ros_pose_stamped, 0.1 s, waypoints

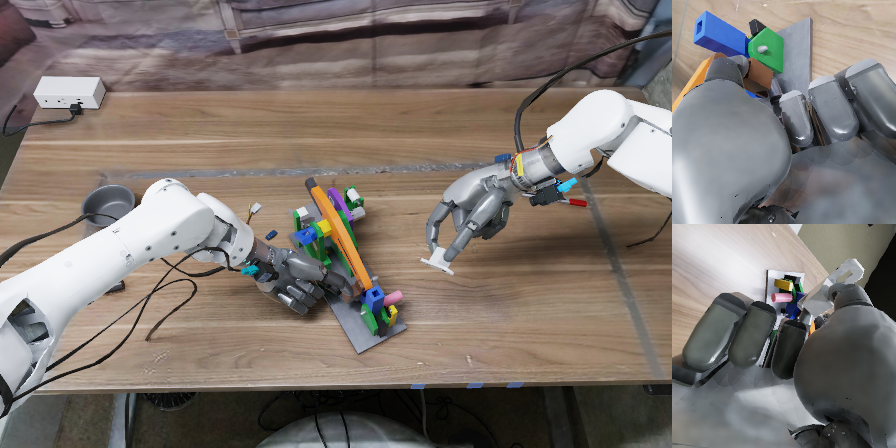R 449 -145 195, -76 39 -52, -63 -26 73, 21, tips -41 -146 235, -40 -180 235, -14 -141 137, 7 -140 130, 21 -146 122. L 449 -1 68, -54 -82 -18, 16 11 -98, 25, tips -58 153 218, -59 188 219, -25 149 131, -6 151 126, 10 156 118. Camera 37 28 877, 57 -1 -82, -3 -100 0
right_pose: {position: {x: 0.4494, y: -0.1451, z: 0.1951}, orientation: {x: 0.636, y: -0.595, z: -0.474, w: 0.133}}
right_gripper: {position: 0.0208}
right_thumb: {thumb_x: -0.0405, thumb_y: -0.1460, thumb_z: 0.2346}
right_index: {index_x: -0.0399, index_y: -0.1797, index_z: 0.2351}
right_middle: {middle_x: -0.0136, middle_y: -0.1411, middle_z: 0.1368}
right_ring: {ring_x: 0.0070, ring_y: -0.1398, ring_z: 0.1302}
right_little: {little_x: 0.0208, little_y: -0.1463, little_z: 0.1220}
left_pose: {position: {x: 0.4486, y: -0.0014, z: 0.0676}, orientation: {x: -0.246, y: -0.728, z: 0.619, w: 0.163}}
left_gripper: {position: 0.0249}
left_thumb: {thumb_x: -0.0581, thumb_y: 0.1533, thumb_z: 0.2183}
left_index: {index_x: -0.0594, index_y: 0.1885, index_z: 0.2192}
left_middle: {middle_x: -0.0249, middle_y: 0.1494, middle_z: 0.1306}
left_ring: {ring_x: -0.0058, ring_y: 0.1509, ring_z: 0.1257}
left_little: {little_x: 0.0102, little_y: 0.1559, little_z: 0.1181}

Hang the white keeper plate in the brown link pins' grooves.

right_pose: {position: {x: 0.4601, y: -0.1472, z: 0.1796}, orientation: {x: 0.569, y: -0.618, z: -0.523, w: 0.142}}
right_gripper: {position: 0.0000}
right_thumb: {thumb_x: -0.0406, thumb_y: -0.1459, thumb_z: 0.2346}
right_index: {index_x: -0.0397, index_y: -0.1791, index_z: 0.2350}
right_middle: {middle_x: -0.0136, middle_y: -0.1411, middle_z: 0.1367}
right_ring: {ring_x: 0.0070, ring_y: -0.1398, ring_z: 0.1301}
right_little: {little_x: 0.0208, little_y: -0.1462, little_z: 0.1221}
left_pose: {position: {x: 0.4483, y: -0.0012, z: 0.0673}, orientation: {x: -0.250, y: -0.729, z: 0.615, w: 0.166}}
left_gripper: {position: 0.0004}
left_thumb: {thumb_x: -0.0583, thumb_y: 0.1531, thumb_z: 0.2184}
left_index: {index_x: -0.0592, index_y: 0.1879, index_z: 0.2191}
